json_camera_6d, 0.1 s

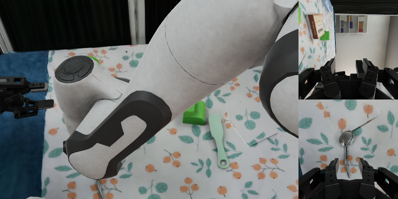R -127 147 859, 0 61 79, 99 -12 9, 42. L -252 -9 849, 99 -9 7, 0 -61 -79, 56. Camera 858, 0 -61 -79
{"right": {"position": [-0.127, 0.147, 0.859], "rotation": [-0.151, -0.783, 0.604, 0.989, -0.123, 0.088], "gripper": 0.042}, "left": {"position": [-0.252, -0.009, 0.849], "rotation": [-0.111, -0.788, 0.605, -0.001, -0.609, -0.793], "gripper": 0.056}}

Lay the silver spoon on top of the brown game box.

{"right": {"position": [-0.134, 0.147, 0.865], "rotation": [-0.148, -0.782, 0.605, 0.989, -0.119, 0.089], "gripper": 0.042}, "left": {"position": [-0.253, -0.009, 0.848], "rotation": [-0.111, -0.787, 0.607, -0.003, -0.610, -0.792], "gripper": 0.055}}
